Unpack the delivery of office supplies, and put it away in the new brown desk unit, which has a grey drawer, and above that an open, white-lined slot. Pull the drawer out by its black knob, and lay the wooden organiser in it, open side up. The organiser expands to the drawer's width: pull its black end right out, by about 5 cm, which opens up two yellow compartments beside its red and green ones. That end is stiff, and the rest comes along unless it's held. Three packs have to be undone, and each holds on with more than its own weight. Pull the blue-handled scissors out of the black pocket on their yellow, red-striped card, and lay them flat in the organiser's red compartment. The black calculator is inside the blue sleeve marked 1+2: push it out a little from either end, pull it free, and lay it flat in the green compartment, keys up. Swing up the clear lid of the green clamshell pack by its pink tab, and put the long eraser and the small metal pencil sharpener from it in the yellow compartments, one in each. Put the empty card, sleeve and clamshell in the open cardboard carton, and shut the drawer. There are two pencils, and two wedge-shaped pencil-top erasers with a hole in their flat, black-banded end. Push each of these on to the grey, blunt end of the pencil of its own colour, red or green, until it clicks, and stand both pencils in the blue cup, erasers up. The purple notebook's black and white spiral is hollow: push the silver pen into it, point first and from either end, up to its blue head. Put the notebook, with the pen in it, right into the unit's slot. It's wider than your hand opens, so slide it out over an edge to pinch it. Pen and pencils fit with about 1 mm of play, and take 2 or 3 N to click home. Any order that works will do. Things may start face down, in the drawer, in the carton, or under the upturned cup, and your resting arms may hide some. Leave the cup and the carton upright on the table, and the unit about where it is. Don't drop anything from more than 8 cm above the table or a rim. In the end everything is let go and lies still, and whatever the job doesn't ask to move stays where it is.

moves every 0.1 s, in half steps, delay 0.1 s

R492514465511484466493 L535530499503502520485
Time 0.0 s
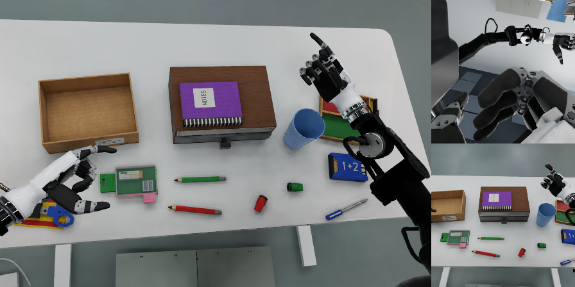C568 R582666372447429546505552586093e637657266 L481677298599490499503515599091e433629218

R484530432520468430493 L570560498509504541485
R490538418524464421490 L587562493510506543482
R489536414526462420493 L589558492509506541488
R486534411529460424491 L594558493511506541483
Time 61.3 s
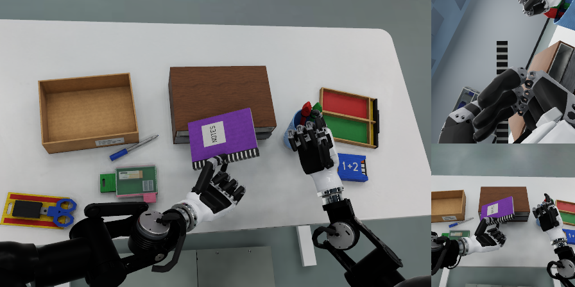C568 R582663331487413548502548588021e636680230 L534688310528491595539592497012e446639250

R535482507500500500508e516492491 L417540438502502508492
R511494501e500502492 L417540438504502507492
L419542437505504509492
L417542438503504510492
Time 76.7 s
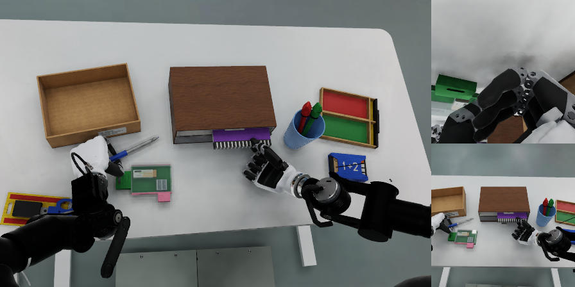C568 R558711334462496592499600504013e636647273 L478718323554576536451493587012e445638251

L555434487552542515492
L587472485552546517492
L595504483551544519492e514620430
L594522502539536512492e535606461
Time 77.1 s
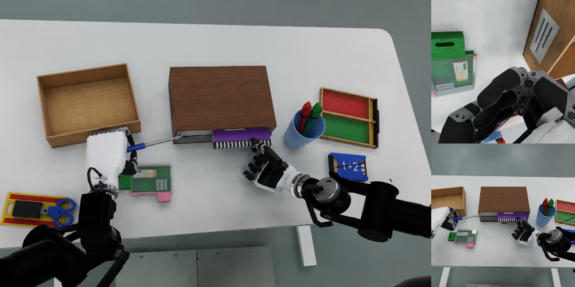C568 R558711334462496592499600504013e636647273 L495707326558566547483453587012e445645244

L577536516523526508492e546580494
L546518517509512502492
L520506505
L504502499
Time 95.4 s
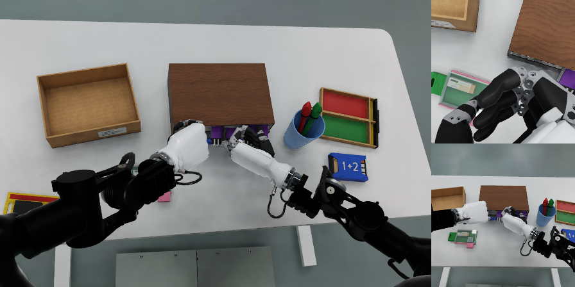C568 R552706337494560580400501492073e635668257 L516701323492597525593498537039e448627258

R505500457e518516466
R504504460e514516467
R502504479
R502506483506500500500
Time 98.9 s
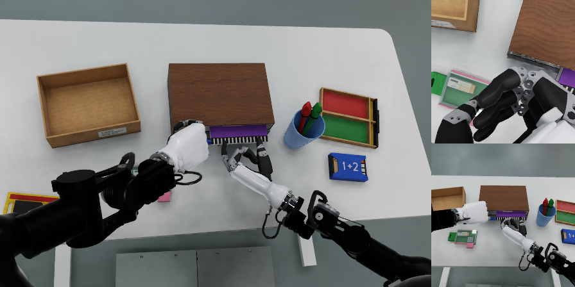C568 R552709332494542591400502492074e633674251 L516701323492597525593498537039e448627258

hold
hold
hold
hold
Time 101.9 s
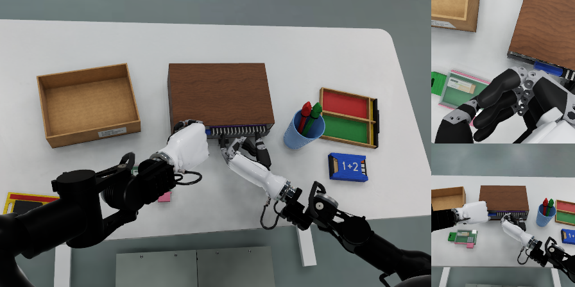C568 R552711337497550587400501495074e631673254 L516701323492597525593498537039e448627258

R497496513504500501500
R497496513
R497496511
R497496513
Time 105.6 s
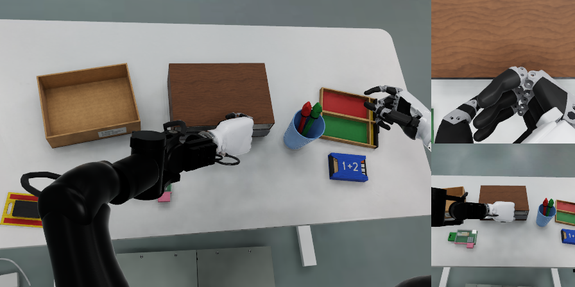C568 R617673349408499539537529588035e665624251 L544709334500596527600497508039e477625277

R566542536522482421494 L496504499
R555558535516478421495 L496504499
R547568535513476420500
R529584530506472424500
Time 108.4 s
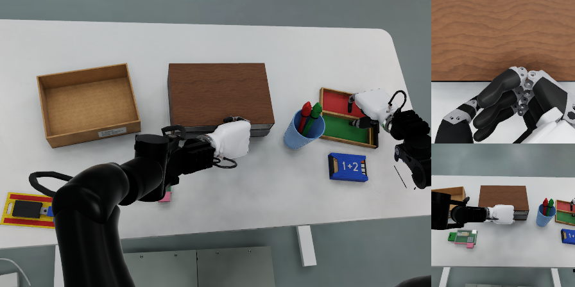C568 R631724360461592502494495600025e640641273 L543715334500596526600498509039e481628277

R499504502500500500485
R499508502500500500485
R498508501
hold
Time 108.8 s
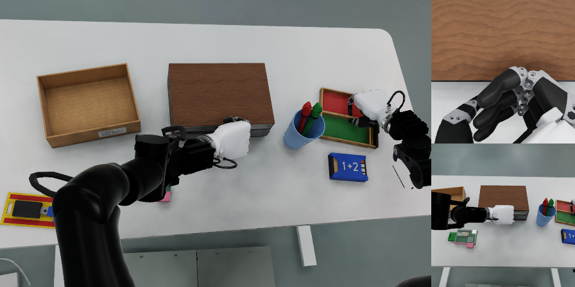C568 R631725360461592502494495600007e639642273 L543715334500596526600498509039e481628277

hold
R500498500502500499495 L498502501499500502462
R500498500502500499495 L498502501499500502462
L500500500500500500479
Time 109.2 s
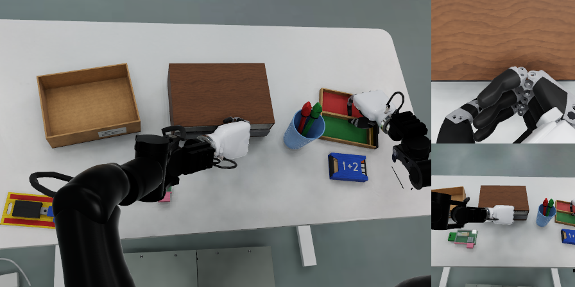C568 R631725360460592502494495600006e639642273 L543715334499597526600498509025e481628277

L500500500500500500479
L500500500500500500479
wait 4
L504500470
L506500438
L508500421
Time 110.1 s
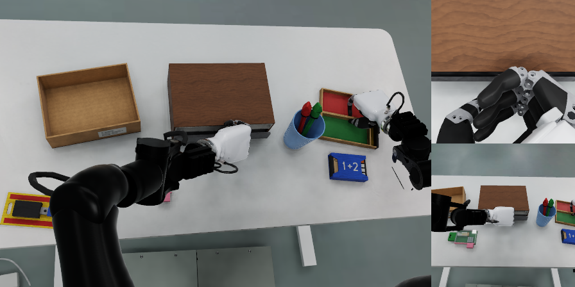C568 R631725360461592503494495600006e639642273 L543715329499596527600498509025e479627277

L507500419
L508500421
L508500421e500484500
L508500421e502488501
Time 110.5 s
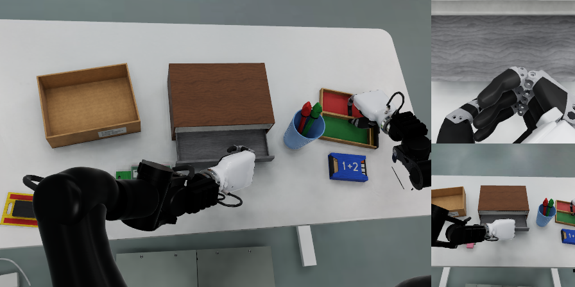C568 R631725360461592503494495600006e639642273 L545715313500596527600498509025e476624276

L508500421
L508502423
L509502425
L505502443
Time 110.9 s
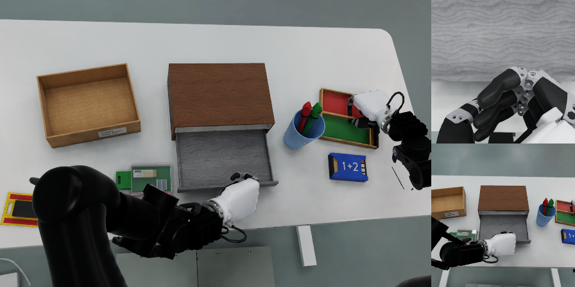C568 R631725360461592503494495600006e639642273 L547715297499596527600498509025e476624276

L503502458
L502502477e488514495
L502502491e488510495
hold
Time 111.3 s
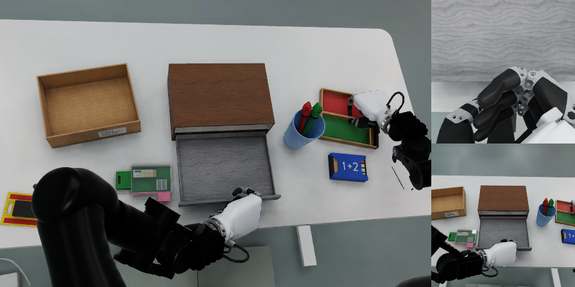C568 R631725360461592503494495600006e639642273 L547715293499596527600498509025e476626276

hold
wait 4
L499500496498500501523
L499500496498500501523
L499502498498500501515
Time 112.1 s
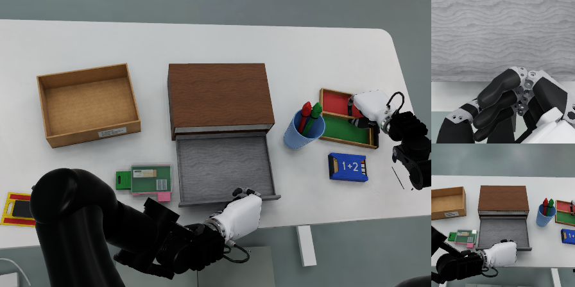C568 R631725360461592503494495600005e639642273 L547716292499597526600499508036e475626276

L499500502500500500505
hold
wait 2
R499476498 L500472500
R500452494 L500444500
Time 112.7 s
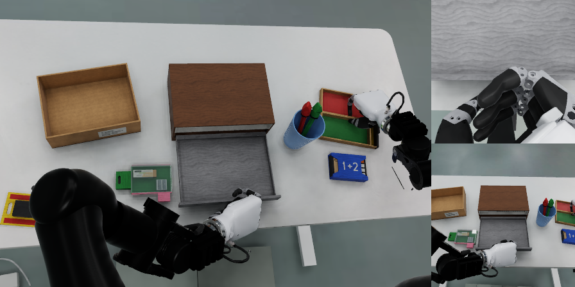C568 R631724359461592502494495600005e641640273 L547714291499597525600499508038e473624275

R502442485 L471432508498500499495
R503448472500498500499 L441434512494500500495e428430466
R500462438498496501499 L418442526492500500487e418428450
R499474411500496500499 L408450533489500499487
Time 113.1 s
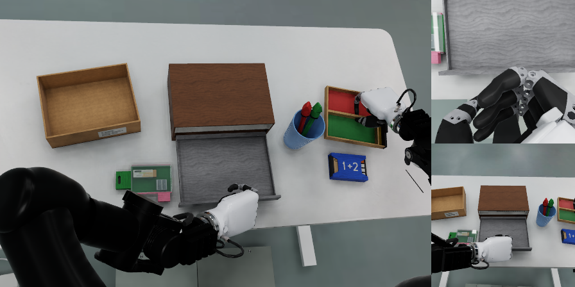C568 R630713350461592502492495600005e652628267 L536701292501599517600498505028e463611269

R496482395500494500499 L403466549487498499482
R496482393498494501499 L405476561487498499487
R494482396499494502499 L428500578483500498487
R494482400 L451518588479502498491
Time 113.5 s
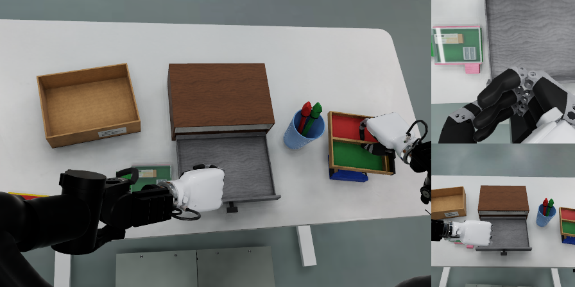C568 R628710328460592500487495599005e662620256 L520699304503600503600497505000e456606264

R482486410500496500499 L479518553488502501500
R470488419500494500499 L498510515
R449490435498494501499 L505504496e493512496
R438492446498494501499 Le488514495
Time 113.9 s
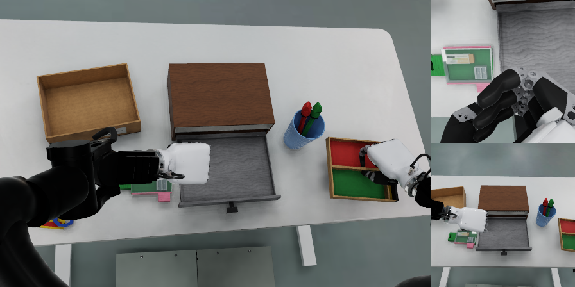C568 R621707313461592499484495599005e665617251 L519700309502600501600498504000e457608265

R415494461501492502499 L493508496
R403498470498494501499 L497504497
R390498478498492501499 L502498501
R390496484496484507499
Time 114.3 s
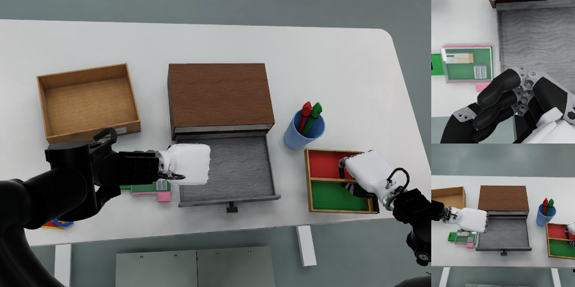C568 R605706309461592497480495598005e663622254 L518701308502600500600498504000e456609265

R436502486499492504499e520652437
R477504492503504497499e523718378
R481486493507508496499e494742363 Le488512493
R471464500512510499499e460732376 Le488512493
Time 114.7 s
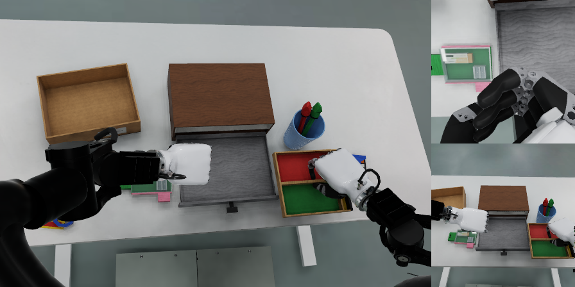C568 R588704307459591493468493595005e660640252 L519700309502600501600498503000e456609265

R462438512518512505499e438696403 L493506496
R451422517522510513499e426652435
R421442515513504519499e410608481 L505496503
R394466514505494519499 L505496503
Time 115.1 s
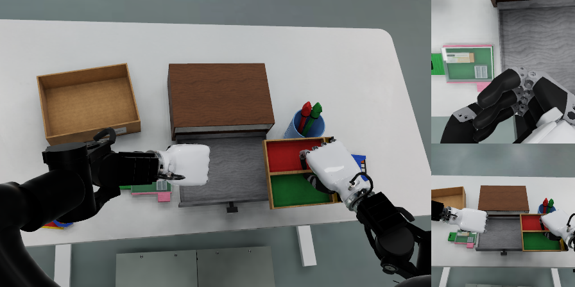C568 R577691310454589507472478593005e649666244 L518701309502600500600498504000e455610264

R393508519496494509499
R401538523489498499499e392544536
R414570519481500491499e394534531
R428584517479502485499
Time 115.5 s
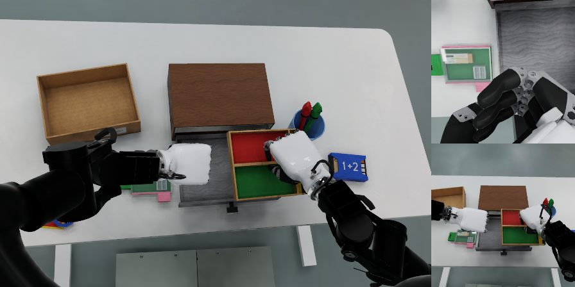C568 R558698315454589501470484594005e630675250 L519701309502600500600498504000e455610264

R438578517482502486499
R441562520487502491499
R464530514 Le493508496
R486508502 Le493508496
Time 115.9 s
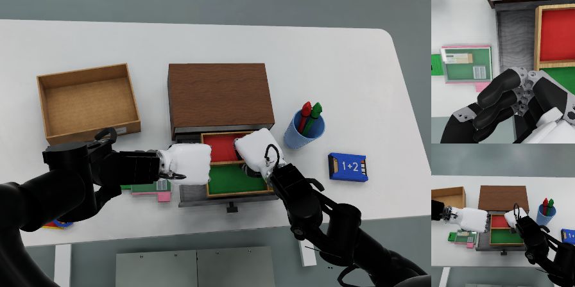C568 R548711319461592493471495596005e617677254 L519700309502600500600498504000e455611264

L495504497
hold
L502496501
L502496501
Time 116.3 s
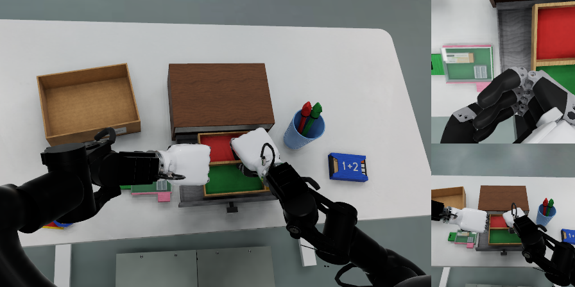C568 R548711319461592493471495596005e616677255 L518701309502600500600498504000e454611264

hold
hold
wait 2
R501510498501500502499
R503518497501500504499
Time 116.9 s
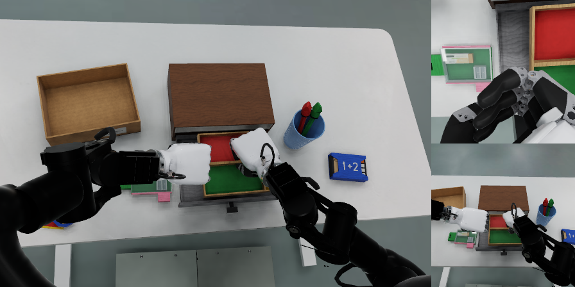C568 R547711319460591494471494596005e616677254 L518700309502600500600498504000e454611263

R507528496
R506526498e514494507
R504516499e511492509
R505510505
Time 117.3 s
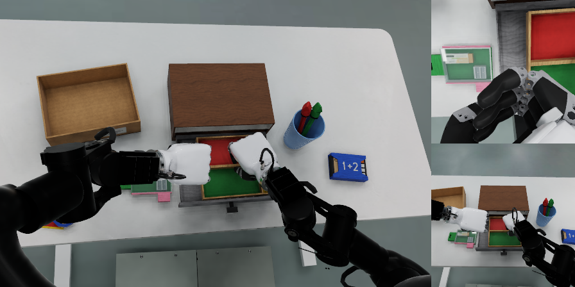C568 R548716318459591493471494596005e618676254 L518700309502600500600498504000e454611263

R502512501
R502516499
R502512499
R504508493
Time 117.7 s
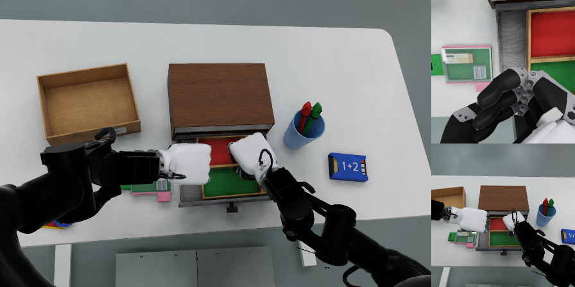C568 R548717319459591494471494596005e618676254 L518700309502600500600498504000e454611263

R503506489
R502504491
R503504495
R503504497
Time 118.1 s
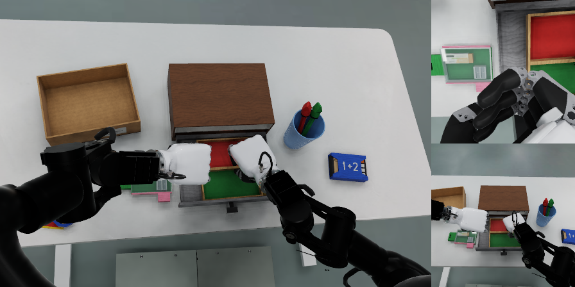C568 R548718318459591494471494596005e619677254 L518700309502600500600498504000e454611263

R503504497
R503504497
R501504498
R501502498
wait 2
R501502498498500501525
R501502498498500501525
R500500500500500500514
R497496503500500500505
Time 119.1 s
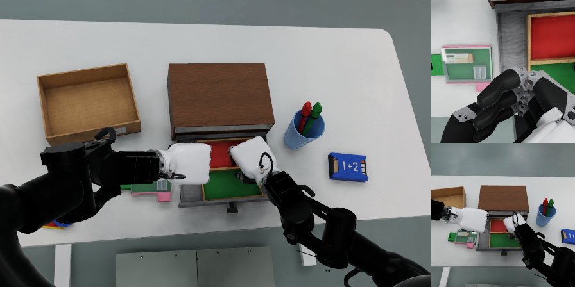C568 R548719317460591493471495596020e619677253 L518700309502600500600498504000e454611263

R499496502
R499498502
hold
R507470502502496499500 L536510505
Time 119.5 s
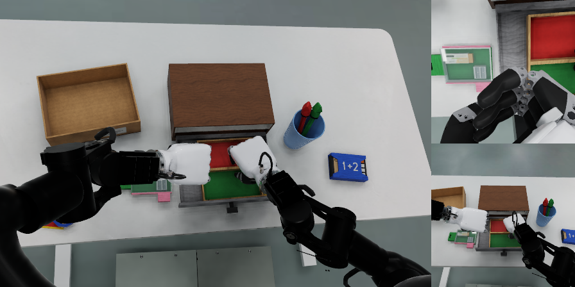C568 R548718317460591493471495596020e621676254 L518700309502600500600498504000e456612265

R511442501502490499500 L575520509
R545434504507460494505 L597528507
R578442504511432489505 L597534505
R607454512516426481505 L569548502
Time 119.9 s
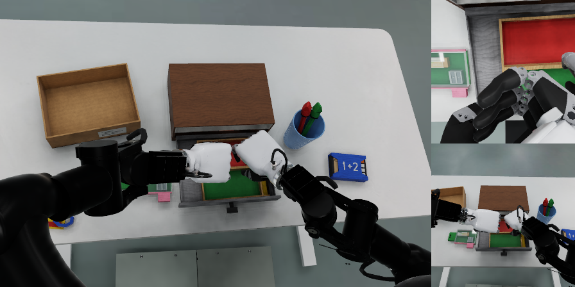C568 R555707315465592484444493583022e632666259 L534705311502600501600498505000e463616270

R606460510518424481500e623344527 L541562497
R589476507516422481505e579362522 L517542495
R578490512515424479505 L509516494
R537510507514424482505 L504502501
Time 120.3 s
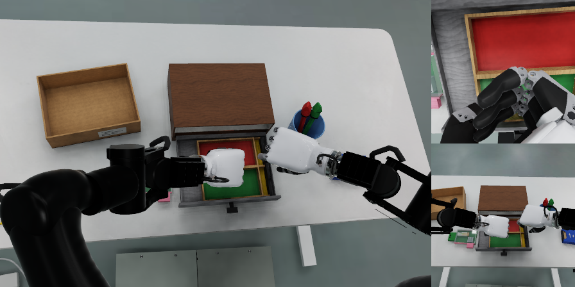C568 R572703315491598480404496528026e649642266 L539713311502600500600499504000e469622274

R505524503514424484500
R479542499509440487500e443480551
R468556503506458490500e435488549
R480534503505478495500
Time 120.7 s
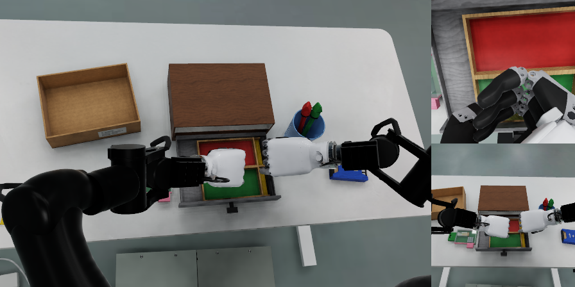C568 R569710315505599485400503491027e644638271 L539713311502600500600498504000e469622274

R492510500501494498500
hold
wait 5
R502512499500498500500 L499510498
R502522499 L499520496501502498500
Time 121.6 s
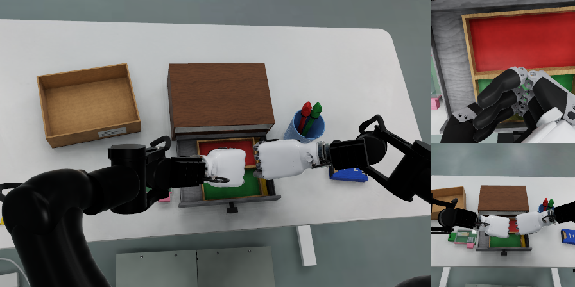C568 R568712316506599487401504487027e640638274 L539713311502600500600498504000e469623274

R501518496 L499516496
R499508496e492478510 L497514497
Re491470513 L498514499
R501496504 L497516497
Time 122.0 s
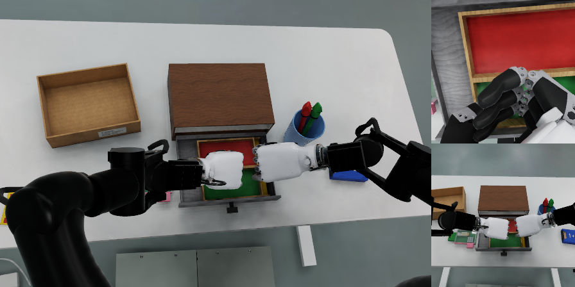C568 R569715315506599486401505487027e639637275 L539717311503600501600497503000e469625274

R499500502501498502489 L493510498
R498504501501498502489 L489506497
R502508499e489478511 L489502499
R499510498500500500489e485472512 L492502500
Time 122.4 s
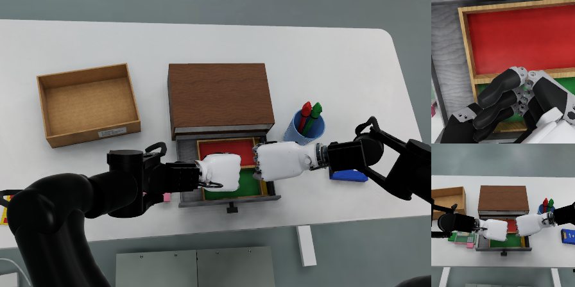C568 R568716315505599486401503486022e638635276 L538718310503600501600497503000e469626274

R503508503501500498489 L496500501
R501504502
hold
R501498502501502502495
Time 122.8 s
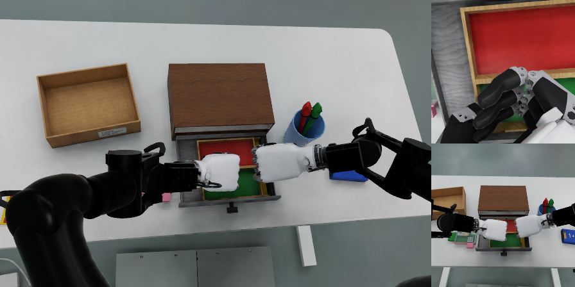C568 R569717315507599486401505486007e636633277 L537718310503600501600497503000e469626273

R501498502501502502495
hold
hold
hold
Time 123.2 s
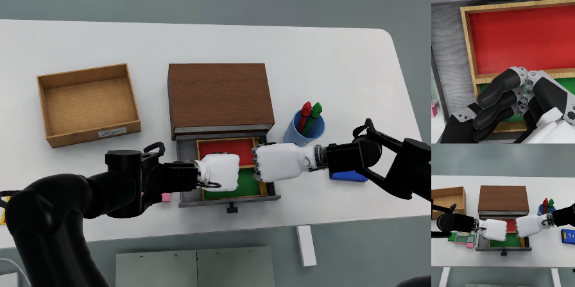C568 R568717315506599486401504487005e636633277 L537718310503600501600497503000e469626273

hold
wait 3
R502500499 L496500499
R504500501 L489500499
R506500500 L487500497
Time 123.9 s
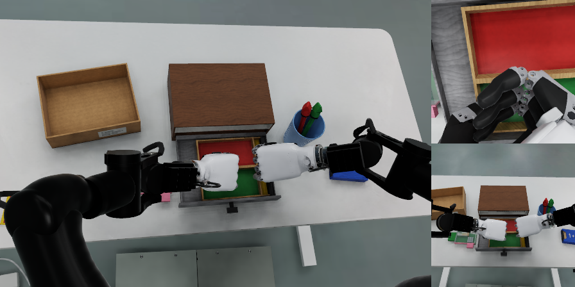C568 R569716316505599487401503487005e636632277 L536718311503600501600497503000e468626273

R508502500e488476509 L489502497
R508502500e484472511 L488502495
R509500504 L486502495
R507502502 L486504495
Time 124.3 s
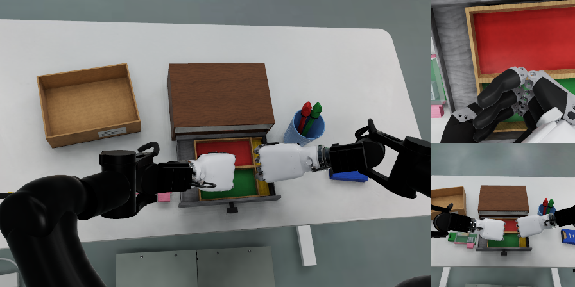C568 R570716315505599486401503487005e635629278 L534718310503600501600497503000e467626272

R507502502 L486504495
R509502502e493488504 L486504493
R508502500e489486505 L486504493
R505502503 L486504493
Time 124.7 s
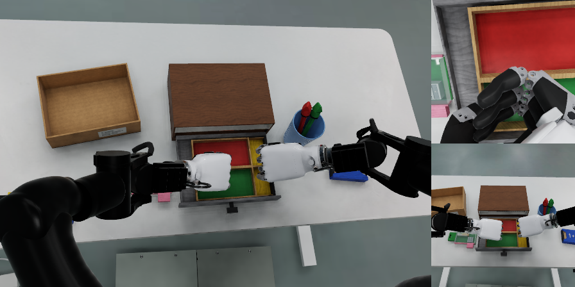C568 R571716316505599486401503487005e635628279 L532718310503600501600497503000e465625272

L484506494
L484506494
L483506492
L483506492
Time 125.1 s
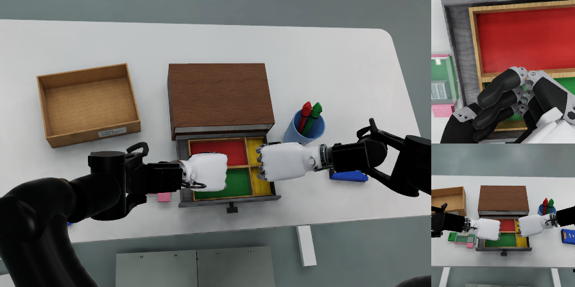C568 R571716316505599487401503487005e634627279 L530717310504600501600496503000e464625271

L483506492
L483506492
L483506492
Re493492504 L488508493
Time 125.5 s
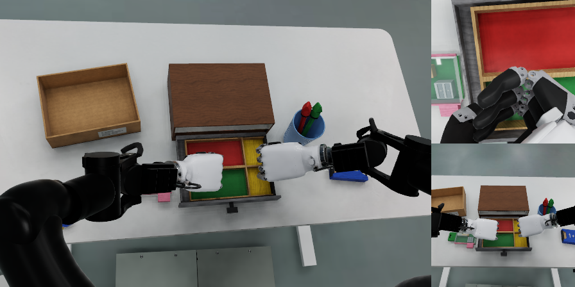C568 R571716316505599486401503487005e634627279 L527717310504600502600496503000e463624270

Re493492504 L492508494
L494508493
R500500500 L500500500500500500500
hold
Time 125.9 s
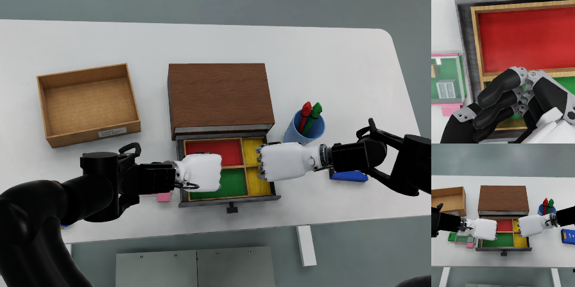C568 R571717316505599486401503487005e633626279 L527717310504600501600496503000e463623271

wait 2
R498500501 L500500500496492509500
R496500499 L502498499495482518500
L502498499491472529500
L501498498487466535500
L503496497487466537500
